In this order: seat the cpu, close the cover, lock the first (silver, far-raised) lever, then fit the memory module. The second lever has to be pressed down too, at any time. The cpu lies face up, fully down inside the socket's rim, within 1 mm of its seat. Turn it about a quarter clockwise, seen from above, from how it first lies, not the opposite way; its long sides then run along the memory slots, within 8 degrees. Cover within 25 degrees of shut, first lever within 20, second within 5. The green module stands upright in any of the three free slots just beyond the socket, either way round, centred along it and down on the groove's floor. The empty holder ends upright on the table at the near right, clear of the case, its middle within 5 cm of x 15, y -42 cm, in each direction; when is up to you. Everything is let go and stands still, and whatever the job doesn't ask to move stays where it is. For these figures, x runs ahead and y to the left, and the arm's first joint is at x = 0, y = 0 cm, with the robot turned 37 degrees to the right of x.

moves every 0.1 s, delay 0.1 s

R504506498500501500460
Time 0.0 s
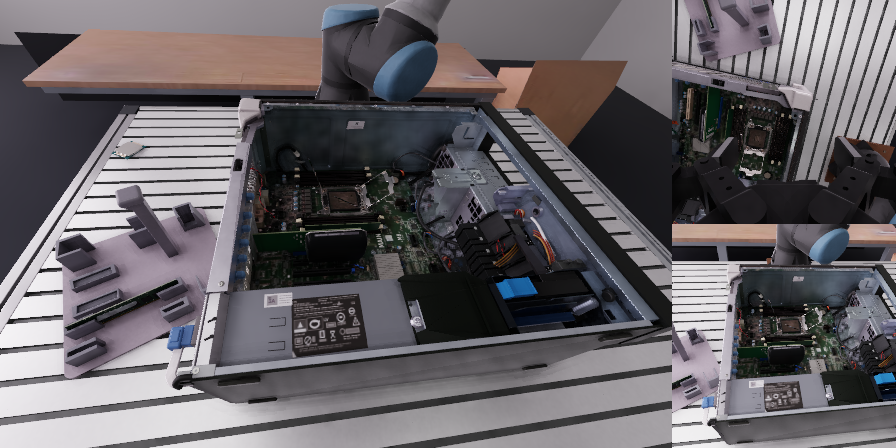C551 R472520356501600499469501595085

R508512495500501500460
R520529489500504500460
R531544483500505500460
R544563476501508500460
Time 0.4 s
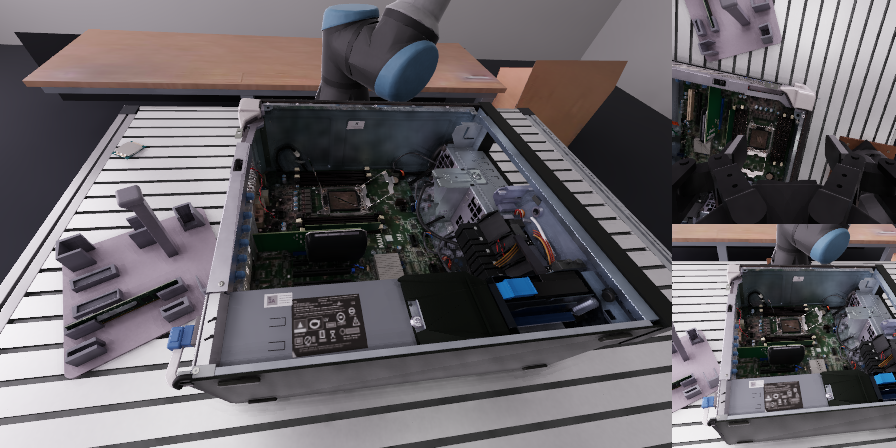C551 R473522354501600499470501595063

R553577471501509500460
R559587469501510500460
R562594468501510500460
R563597468501511500470
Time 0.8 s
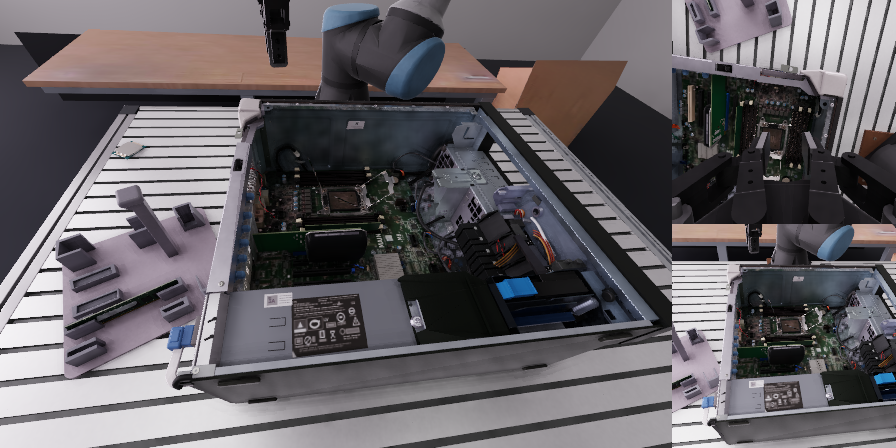C551 R484538347500600499477501597023

R563599469501511500484
R555594474501509500495
R548588479502508500500
R534572487501505500500
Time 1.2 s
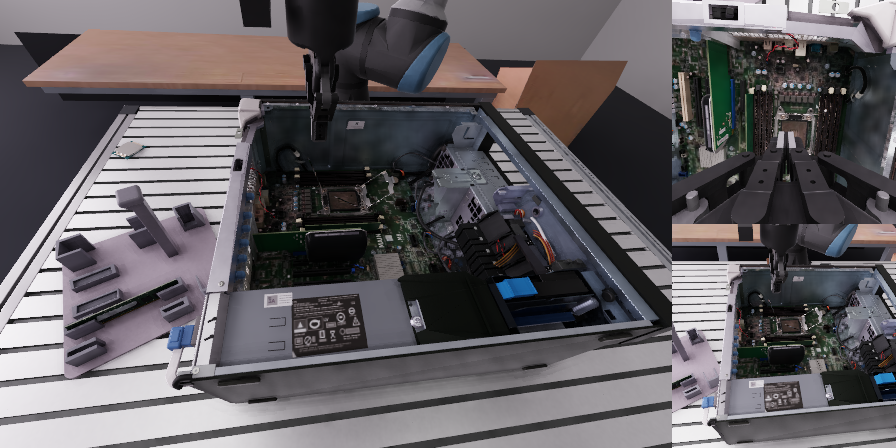C551 R498561339500600499486501599001

R523559494501503500500
R513540498
R507526501
R504515502
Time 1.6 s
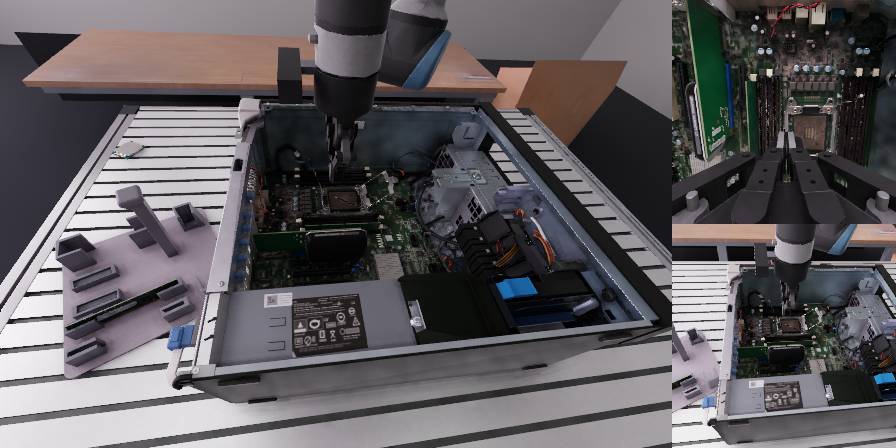C551 R504575336500600499489501599001

R503509503
R502506503
R502504503
R501502502
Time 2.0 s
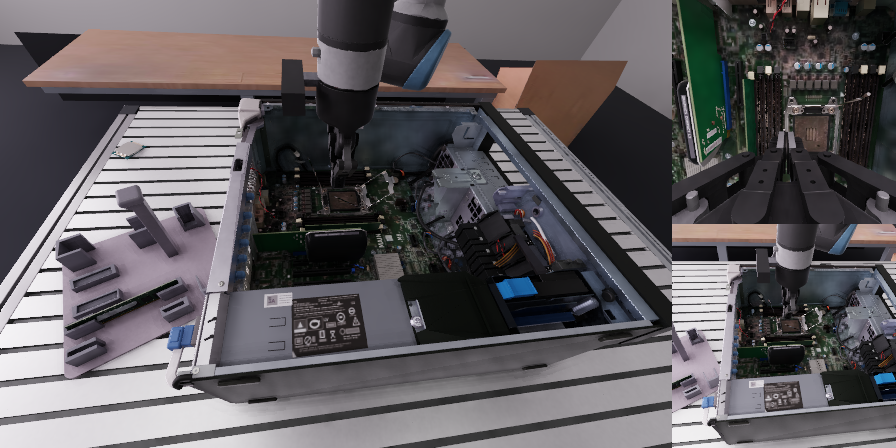C551 R505578336500600499489501599001

hold
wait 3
R501504499
R502509498
R502519498
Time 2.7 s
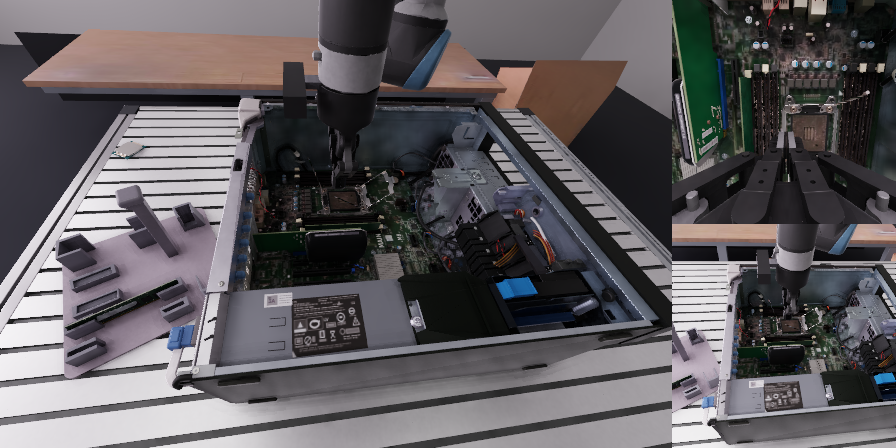C551 R505579336500600500489500599001

R502528498
R501534499
R501538499
R501535500
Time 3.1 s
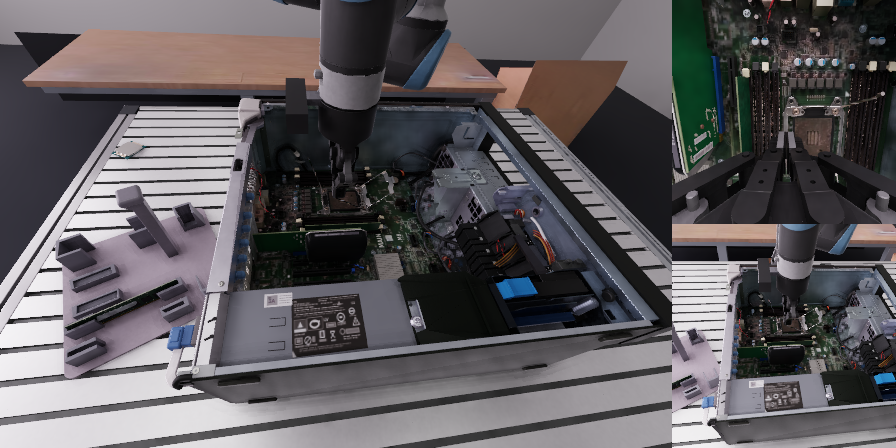C551 R506584336500600500489500599001

R500531500
R500524500
R500519500
R500513500
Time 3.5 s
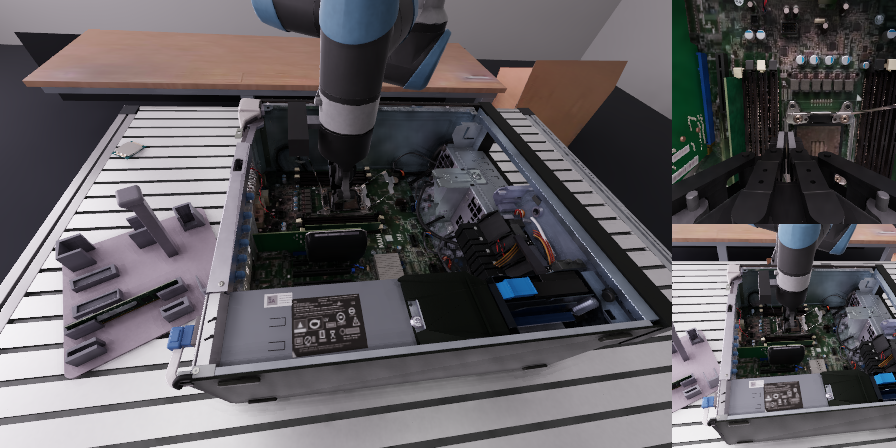C551 R506592336500600500489500599001

R500510500
R500506500
R500504500
R500502500
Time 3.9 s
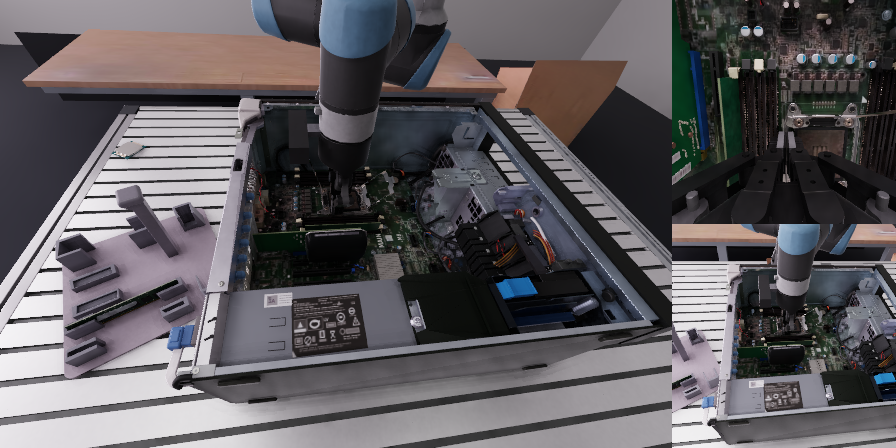C551 R506594336500600500489500599001

R500500500
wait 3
R500493500
R500487500
R498467501
R496448500
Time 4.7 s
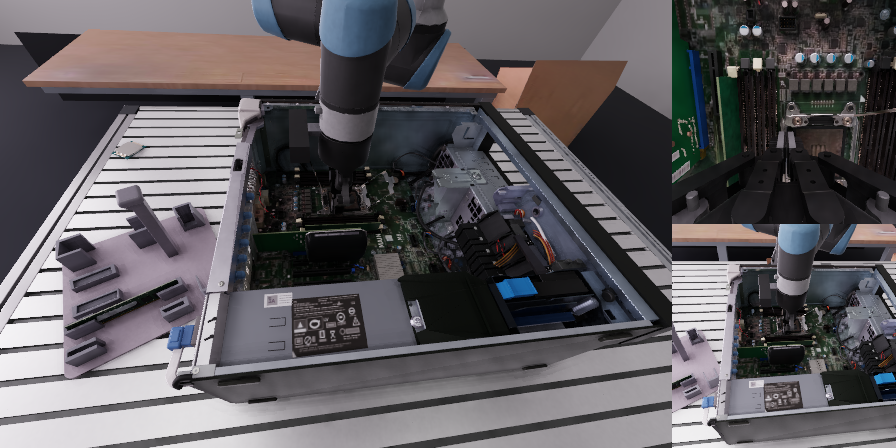C551 R506593337500600500489500599001

R484429504500496500499
R474414508499493500499
R460408514499490500499
R450405519499487500499
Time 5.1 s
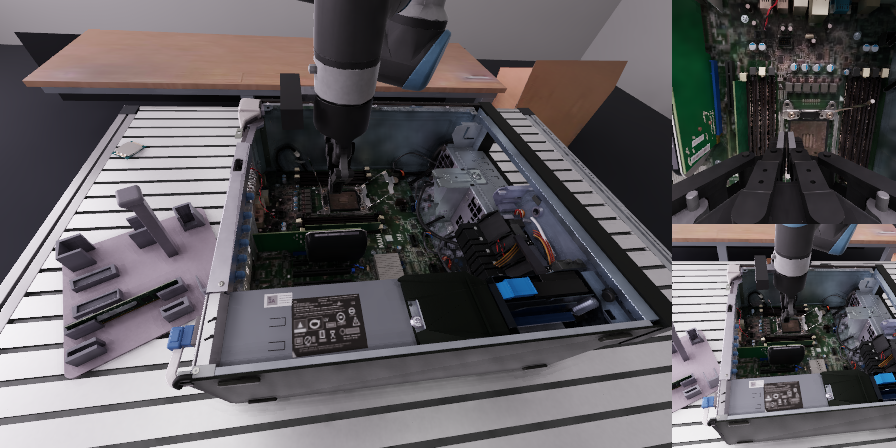C551 R503579337500600501487499599001

R437414525499484500540
R428424529499482500540
R429444529499482501540
R432460527499483501540
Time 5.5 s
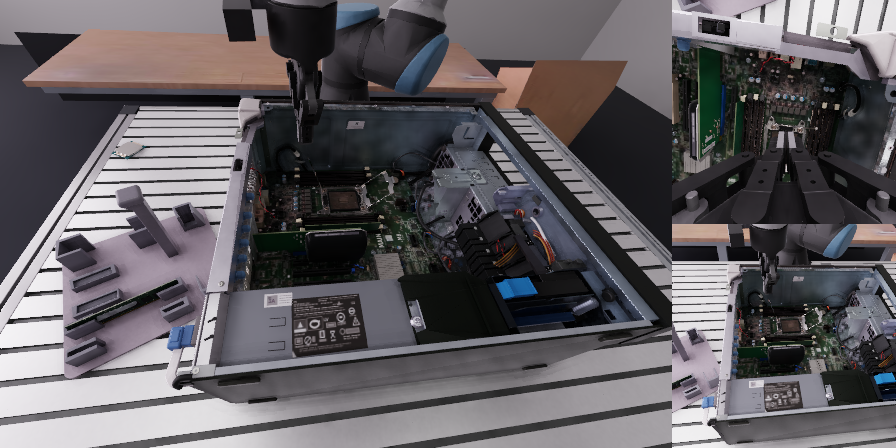C551 R489559343501600501474500597009

R445475522499486501540
R456485517500489501532
R456492517500489500521
R452496518500488500520
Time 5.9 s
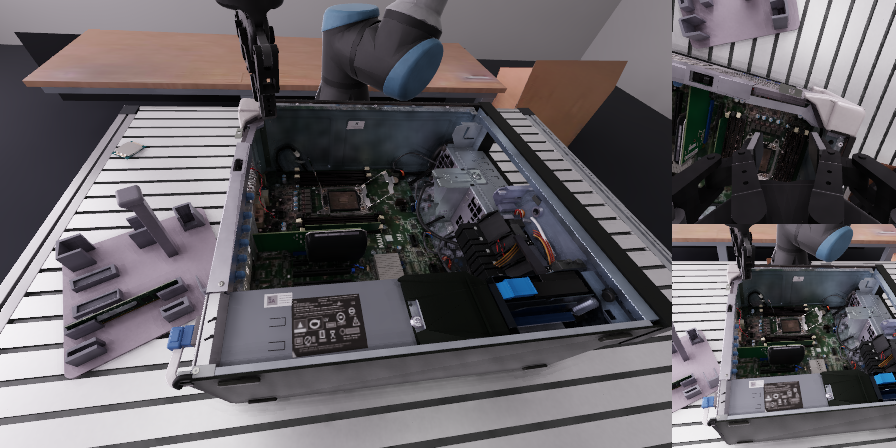C551 R476553349500600500463500593049

R437502524500484500507
R423508530499481500500
R412516534499478500500
R404523537499476501500
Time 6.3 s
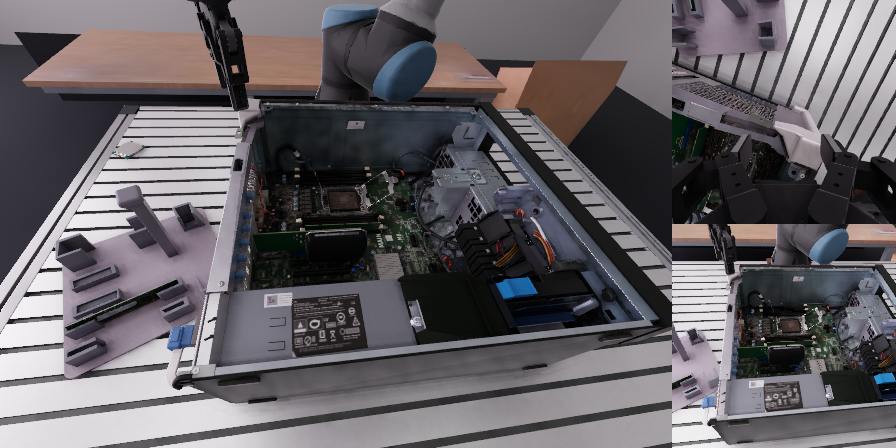C551 R462553354501600501451500587062

R401529538499475501500
R399533539499475501500
R399536540500475501500
R399537540500475501500
